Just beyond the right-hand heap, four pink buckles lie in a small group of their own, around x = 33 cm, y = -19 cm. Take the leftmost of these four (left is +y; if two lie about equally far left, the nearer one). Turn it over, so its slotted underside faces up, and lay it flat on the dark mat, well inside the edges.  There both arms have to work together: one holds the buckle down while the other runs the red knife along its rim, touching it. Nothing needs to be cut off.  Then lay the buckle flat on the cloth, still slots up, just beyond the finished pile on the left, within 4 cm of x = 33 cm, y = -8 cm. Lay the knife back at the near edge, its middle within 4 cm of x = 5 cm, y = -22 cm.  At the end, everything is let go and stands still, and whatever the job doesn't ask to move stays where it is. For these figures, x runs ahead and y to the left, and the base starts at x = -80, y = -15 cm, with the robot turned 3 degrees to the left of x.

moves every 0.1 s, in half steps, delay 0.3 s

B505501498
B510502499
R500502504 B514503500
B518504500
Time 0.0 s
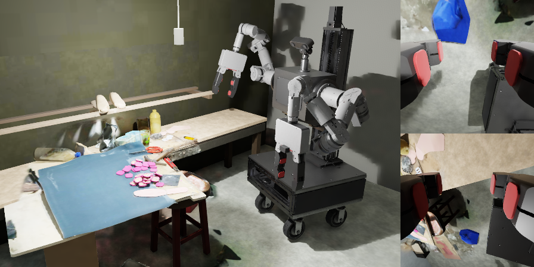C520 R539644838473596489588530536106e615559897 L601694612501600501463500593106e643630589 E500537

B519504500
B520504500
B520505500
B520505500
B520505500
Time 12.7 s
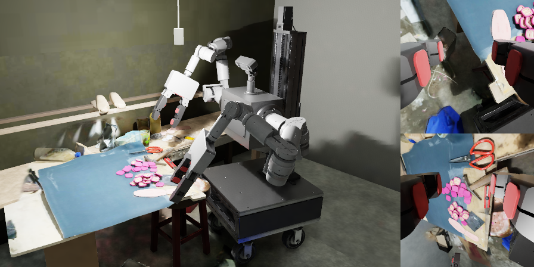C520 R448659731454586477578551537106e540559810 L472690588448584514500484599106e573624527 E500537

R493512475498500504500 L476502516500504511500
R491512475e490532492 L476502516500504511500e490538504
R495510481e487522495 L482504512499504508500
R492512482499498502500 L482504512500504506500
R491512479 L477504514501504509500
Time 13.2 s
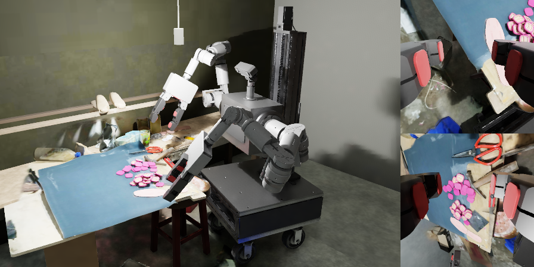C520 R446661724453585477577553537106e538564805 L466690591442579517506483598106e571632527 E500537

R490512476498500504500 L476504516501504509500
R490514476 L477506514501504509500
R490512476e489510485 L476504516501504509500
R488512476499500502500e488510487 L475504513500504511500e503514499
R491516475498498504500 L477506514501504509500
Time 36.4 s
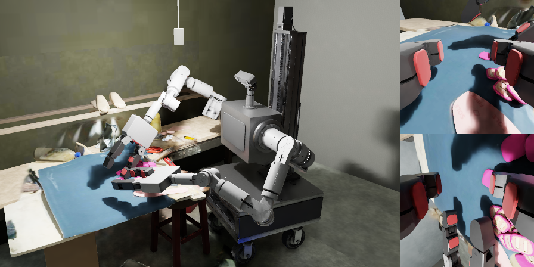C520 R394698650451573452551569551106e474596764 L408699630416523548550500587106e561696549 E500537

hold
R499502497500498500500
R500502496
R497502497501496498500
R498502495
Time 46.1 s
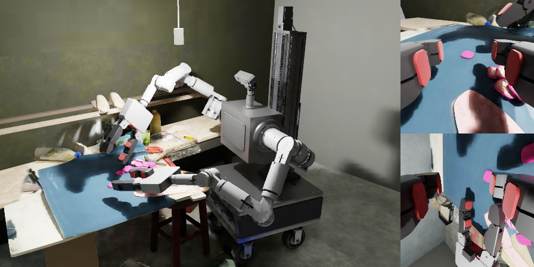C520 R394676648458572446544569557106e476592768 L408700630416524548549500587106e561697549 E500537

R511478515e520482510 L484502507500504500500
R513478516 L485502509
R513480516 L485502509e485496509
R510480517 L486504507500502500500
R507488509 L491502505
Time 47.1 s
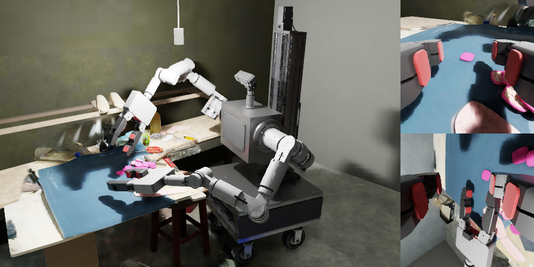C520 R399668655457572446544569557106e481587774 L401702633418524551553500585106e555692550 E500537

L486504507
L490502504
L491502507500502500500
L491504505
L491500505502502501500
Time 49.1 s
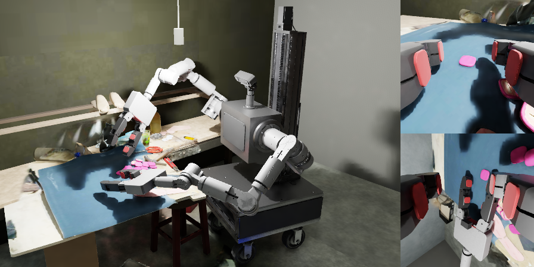C520 R399669655458573446545569557106e482587773 L393705638421525555557500582106e547688557 E500537

L497502503
hold
hold
hold
hold
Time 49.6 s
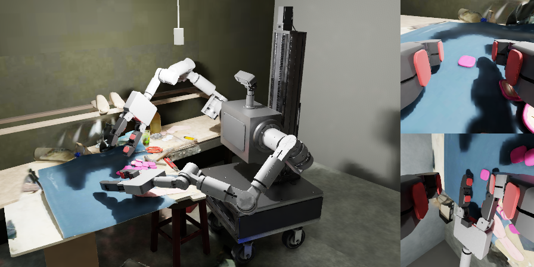C520 R399669655458573446545569557106e482587773 L393705639421525556558500582106e546687557 E500537

L497500501500504500474
L497502503500506500474
L496500505503506499508
L495502507501506498500
L498500506500506500500
L498498506502506501509
L496500505
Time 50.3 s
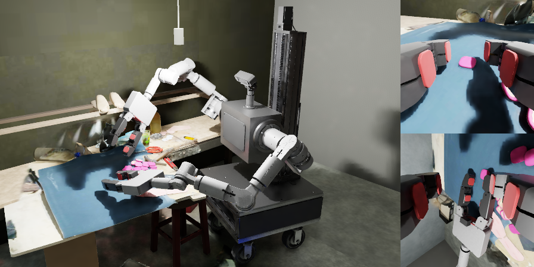C520 R399669655458573446545569557106e482587773 L391705639423525559560500580076e544686559 E500537

L497498507500506500500
L498498506499506502500
L497498507502506501500
L497498507
L497496507502506501500
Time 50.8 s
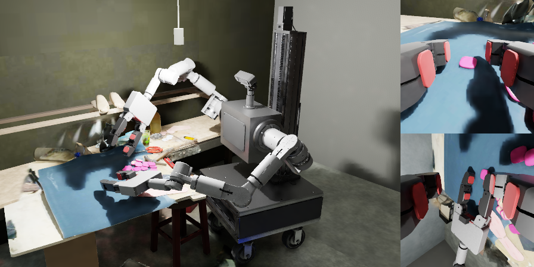C520 R399669655458573446545569557106e482587773 L390705639425525561564500577078e541684562 E500537

L498498506
L500494506499504502508
L500496504
L501496503
L501496503502500501506
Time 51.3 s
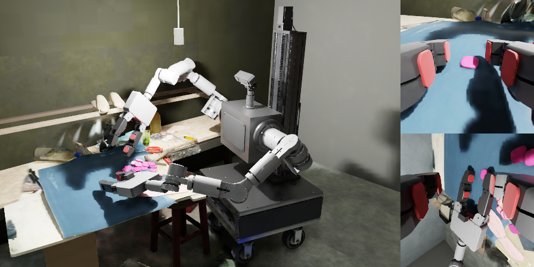C520 R399669655458573446545569557106e482587773 L389706639427525564566500575084e539683565 E500537

L501498503
L501498503500502500505
hold
hold
L500498500502500501507
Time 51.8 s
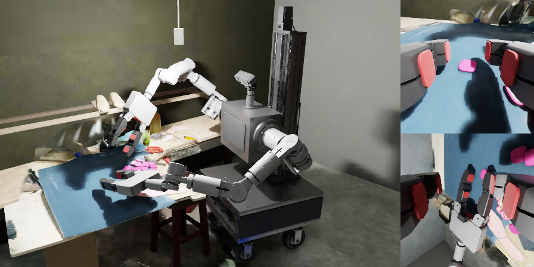C520 R399669655458573446545569557106e482587773 L389705640428525565567500575083e538682566 E500537

hold
hold
L500502500500500500507
hold
hold
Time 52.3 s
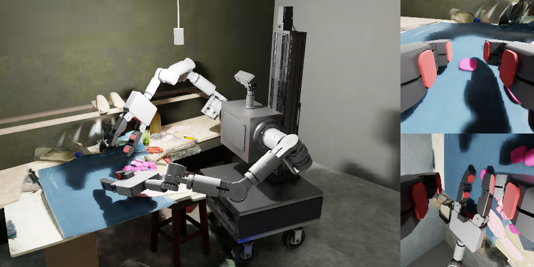C520 R399669655458573446545569557106e482587773 L389705640428525565567499574079e538682566 E500537

hold
hold
L500500500500500500506
hold
hold
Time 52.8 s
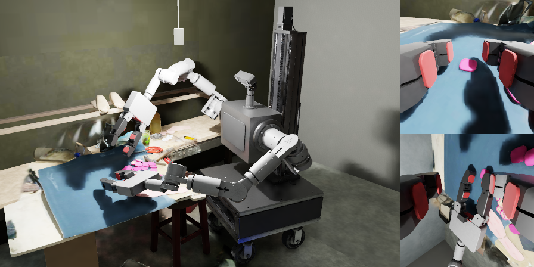C520 R399669655458573446545569557106e482587773 L389705640428524565567500574077e538682566 E500537

L500502500500500500509
hold
hold
hold
hold
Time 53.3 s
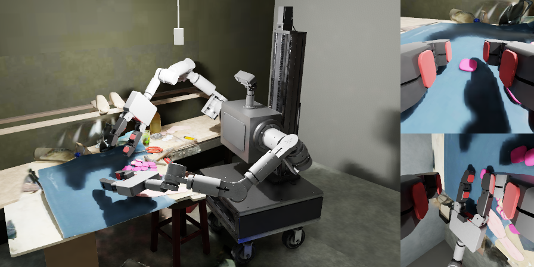C520 R399669655458573446545569557106e482587773 L389705640428524565567500574076e538682566 E500537

L500502500500500500506
hold
hold
L500502500500500500505
L500504500499500502494
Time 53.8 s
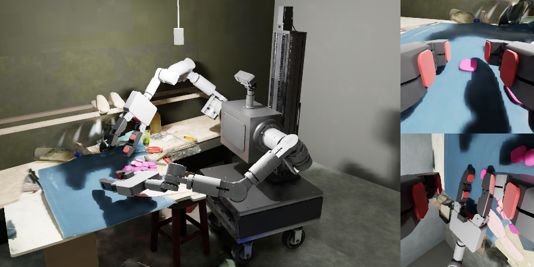C520 R399669655458573446545569557106e482587773 L389705640428524565567500574077e538682566 E500537

L500506500
L500506500
L500506500500498500492
L499506502
L500508500498500499507
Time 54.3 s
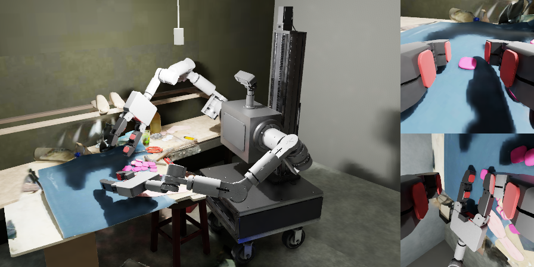C520 R399669655458573446545569557106e482587773 L390706640428524565567500574080e538682566 E500537

L500508500
L500504500500500500508
L500502500500500500492
L500506500
L500506500499498502514
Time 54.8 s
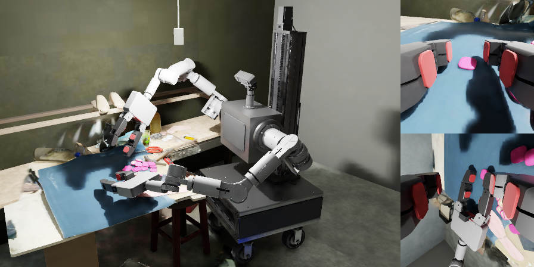C520 R399669655458573446545569557106e482587773 L389706640427524564566499575071e539683566 E500537

L502506501
L501508498500500500510
L499508497
L500508500
L500506500500500500509
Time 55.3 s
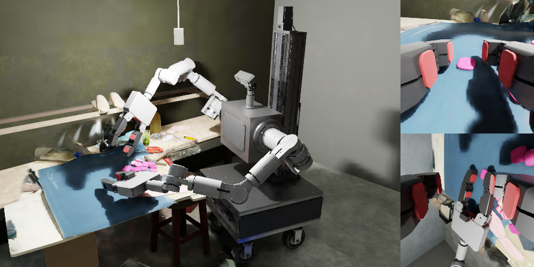C520 R399669655458573446545569557106e482587773 L390707641427524564566500575068e539684566 E500537

hold
L500504500
L502506501
L502506501
L500506500500500500507
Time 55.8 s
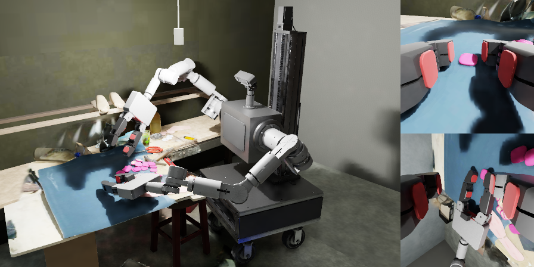C520 R399669655458573446545569557106e482587773 L389709640427525564566500575068e539684566 E500537

L500504500
L500504500
L500506500
L500506500
L500508500500500500506
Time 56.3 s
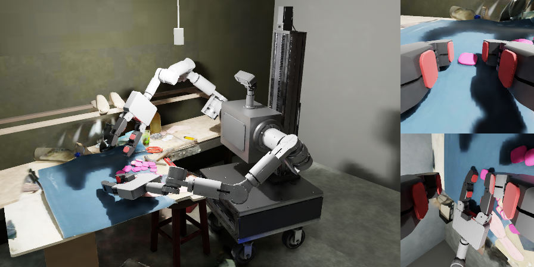C520 R399669655458573446545569557106e482587773 L390709640427524564566501575069e539684566 E500537

L500508500
L500508500
L500506500
L500506500
L501508498
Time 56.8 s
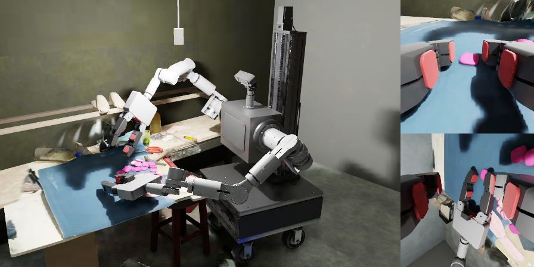C520 R399669655458573446545569557106e482587773 L389709640427524564566501575067e539685567 E500537

L500500500
L500500500
hold
hold
L500504500500500500494
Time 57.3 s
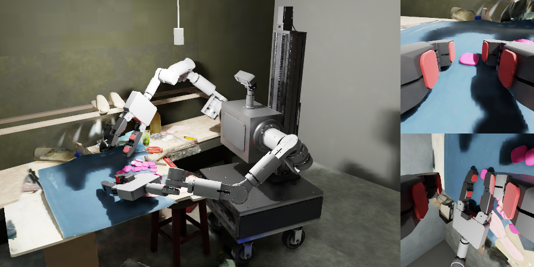C520 R399669655458573446545569558106e482587773 L389709640427523564566501575066e539685567 E500537

L500504500500500500493
L500504500500500500496
L501504498500500500492
hold
L500502500500500500494
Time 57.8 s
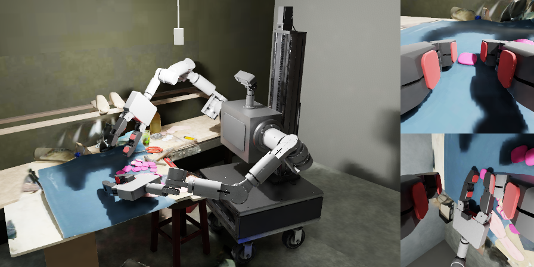C520 R399669655458573446545569558106e482587773 L389709640427523564566501575054e539685567 E500537

L500502500500500500493
hold
hold
hold
hold
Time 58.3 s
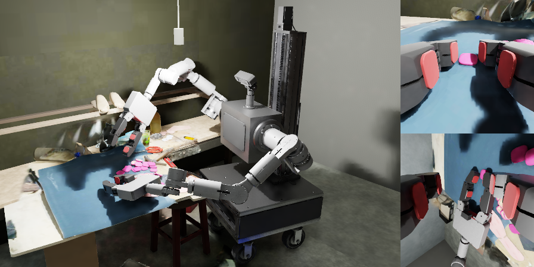C520 R399669655458573446545569558106e482587773 L389709640427523564566501575047e539685567 E500537

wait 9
L500498500
L500496500
L500490500
L500482500
L499468502
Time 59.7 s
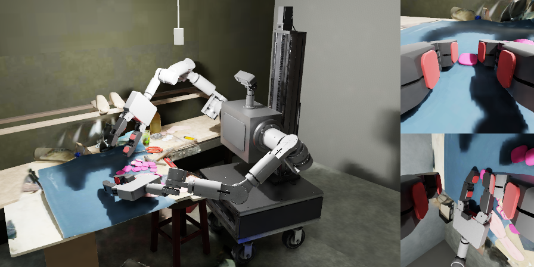C520 R399669654458573446545569558106e482587773 L389709640427523564566501575047e539685567 E500537

L500456500
L500468500
L499490497
hold
hold
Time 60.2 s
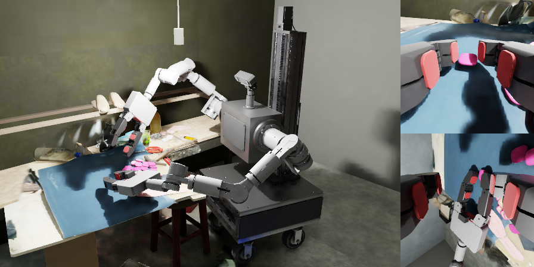C520 R399669654458573446545569558106e482587773 L390704641427524564566500575047e539683565 E500537

hold
hold
R510506506502500496500 L509492504
R519510512504502495500 L517486505
R521512513504504495500 L520484504498502499500
R521510513504504495500 L521484502
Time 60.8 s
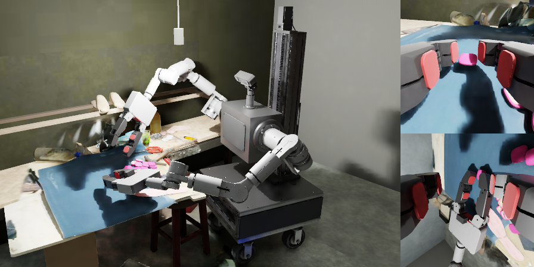C520 R400669655458573446545568558106e482586773 L390702640427524564566500575047e539682564 E500537

R522510514505502493500 L522482505
R522512514505502493500 L522484505498500499500
R521512513504504495500 L521484502
R514508508 L513490501
R514506508503502497500 L514496502496502498500
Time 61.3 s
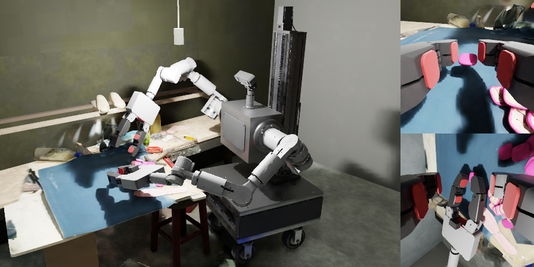C520 R405672658461577450549564559106e484585773 L396698642428525565567500574047e542682559 E500537

R519510512504504495500 L522500505493504495500
R522512514505504493500 L527500507492506494500
R522510514505504493500 L527496507493506497500
R522512516505504493500 L527498507493506497500
R522512516504504495500 L526498504493504495500
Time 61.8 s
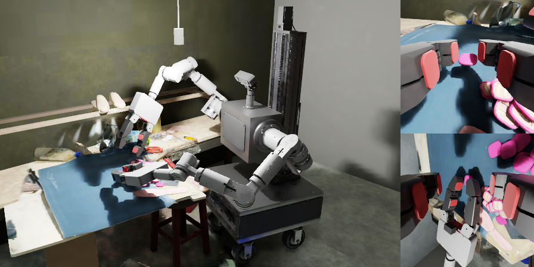C520 R409674661462580454553560560106e486584772 L401696643430529565568501573047e544679555 E500537

R521512513504504495500 L524498506495504496500
R521510511504504495500 L524500506494504498500e501496498
R522512514506504496500 L526502506493506497500
R522512514506502496500 L526502504492506494500
R522512514505502493500 L526500506493506495500
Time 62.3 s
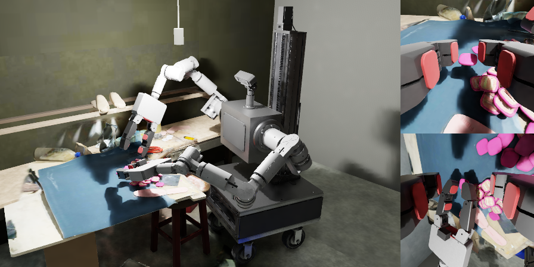C520 R415677665465584458558555560106e487583771 L408696645434535567572502570047e544675552 E500537

R522512516505504493500 L526500506493506495500
R522512514505504493500 L527502507493506495500
R521510513504504495500 L524500506493504497500e496500505
R519510512504504495500 L524502506493504497500e495504507
R521512513504504495500 L524502506493504495500
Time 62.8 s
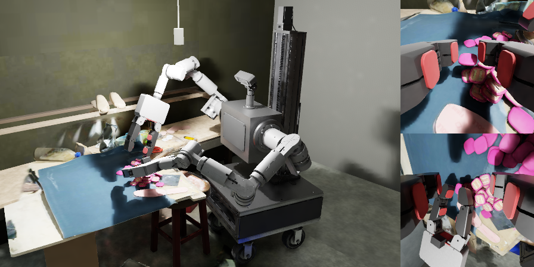C520 R419679668467587463562549561106e489583769 L414696646439542567575504566047e544671551 E500537

R524514514504504495500 L527502507493506495500
R522512516504504495500 L527500507493506495500
R522510516505504493500 L527502507493506495500
R522512514505504493500 L526500506493506497500e490500513
R520510510504504495500e512498488 L523502507493504497500e489506515
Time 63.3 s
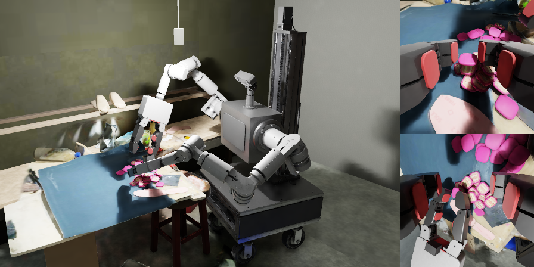C520 R426682672471590468567544560106e490583768 L421697647444549567578505562047e543669551 E500537

R521510513504504495500e514498488 L523500507493504495500
R522510516504504495500 L526502506493506495500
R522512514505504493500 L527500509493506495500
R522512514507502494500 L527500509493506495500e489498517
R522514514506504496500 L526500506493506495500e487504521
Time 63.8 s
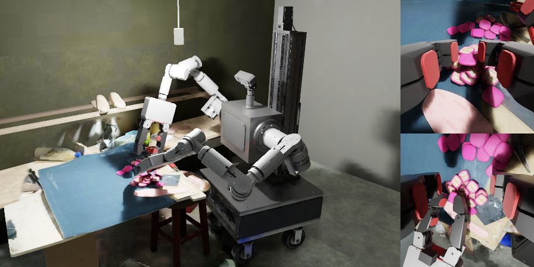C520 R431685675474593472571537559106e492582766 L428698649450556566581505558047e541667553 E500537

R522512514504504495500 L527504507493506495500
R519510512504502495500 L524502506493504497500
R521510513504504495500 L523500507493504497500
R522512514505504493500 L526500506493506495500e487498521
R522512514505504493500 L527502507493506495500e485504526
